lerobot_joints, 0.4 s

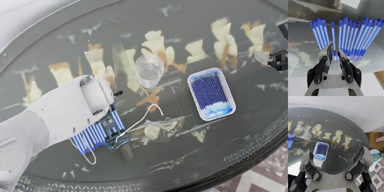R joints -93 -78 117 -118 -59 -32 71, 458 -343 273, 79 22 -57, 28 -96 2, 126. L joints 21 -79 35 -58 119 -38 22, 420 136 20, 0 0 -100, -27 96 0, 16. Camera 171 56 1029, 28 -6 -96, -22 -98 0
{"right_j1.pos": -93.3, "right_j2.pos": -77.6, "right_j3.pos": 116.9, "right_j4.pos": -118.4, "right_j5.pos": -59.2, "right_j6.pos": -31.7, "right_j7.pos": 71.5, "right_grip.pos": 100, "left_j1.pos": 21.3, "left_j2.pos": -78.9, "left_j3.pos": 35.2, "left_j4.pos": -58.2, "left_j5.pos": 119.3, "left_j6.pos": -38.5, "left_j7.pos": 22.1, "left_grip.pos": 12}

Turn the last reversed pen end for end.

{"right_j1.pos": -93.3, "right_j2.pos": -77.6, "right_j3.pos": 116.9, "right_j4.pos": -118.4, "right_j5.pos": -59.2, "right_j6.pos": -31.7, "right_j7.pos": 71.5, "right_grip.pos": 100, "left_j1.pos": 19.1, "left_j2.pos": -78.7, "left_j3.pos": 36.5, "left_j4.pos": -60.3, "left_j5.pos": 117.1, "left_j6.pos": -38.8, "left_j7.pos": 21.5, "left_grip.pos": 17}
